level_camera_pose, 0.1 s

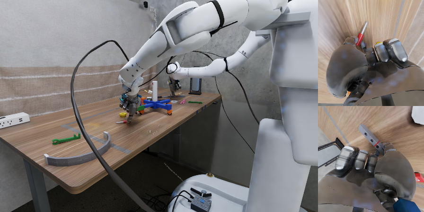R 129 307 1396, 34 94 -5, -17 1 -98, 14, tips -46 -150 231, -44 -171 231, -20 -142 134, 1 -143 131, 21 -149 123. L -162 319 853, -50 86 -7, -15 0 99, 11, tips -61 154 216, -61 175 217, -32 149 122, -11 151 120, 9 157 112. Camera 329, 0 27 96, 100 0 0
R532577599534594495483501402014t500500500i500500500m500500500r500500500l500500500 L460580463450586493485500599011t500500500i500500500m500500500r500500500l500500500

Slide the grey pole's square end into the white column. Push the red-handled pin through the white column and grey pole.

R533577599533594495482501402000 L460580463450586492485500599000
